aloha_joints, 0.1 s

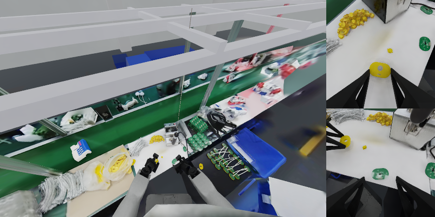R joints 12 -14 26 73 2 -10 15, 388 -56 34, 52 48 -70, 65 -76 -4, 76. L joints -15 12 -17 -76 -5 17 11, 399 131 32, 57 -29 -77, -50 -87 -4, 51. Torso joints -30. Base. Camera 157 60 1028, 65 0 -76, -1 -100 0
[-0.269, 0.208, -0.301, -1.324, -0.095, 0.289, 0.192, 0.56, 0.209, -0.249, 0.454, 1.274, 0.032, -0.168, 0.266, 0.85, -0.030, 0.000, 0.000, 0.000]

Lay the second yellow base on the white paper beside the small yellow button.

[-0.269, 0.208, -0.301, -1.324, -0.095, 0.289, 0.192, 0.53, 0.202, -0.243, 0.457, 1.256, 0.035, -0.162, 0.266, 0.85, -0.030, 0.000, 0.000, 0.000]
